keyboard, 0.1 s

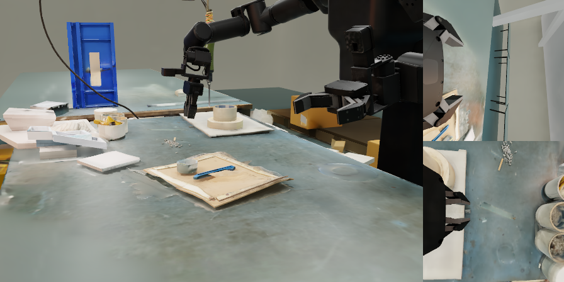R -83 292 1590, -15 99 -5, -35 0 94, 35. L 182 145 779, -83 25 -49, -51 -1 86, 107. Camera 346, 0 24 97, 100 0 0

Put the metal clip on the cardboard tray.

R> a1 f5 x1
